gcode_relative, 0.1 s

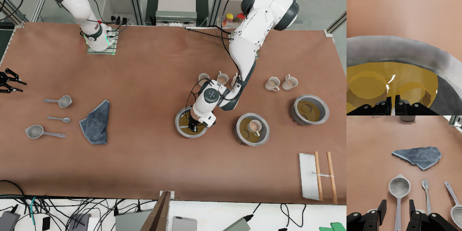R 448 -809 190, 11 76 -64, 99 -11 3, 41. L 600 119 28, 13 -16 -98, 98 14 10, 9. Camera 881 24 1037, -32 -1 -95, -3 100 0

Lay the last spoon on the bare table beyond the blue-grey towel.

T1 G91 G1 X0.0 Y0.0 Z0.0 A0.0 B0.0 C0.0 S41.5
T2 G91 G1 X-0.4 Y1.4 Z8.5 A0.0 B0.0 C0.0 S0.2
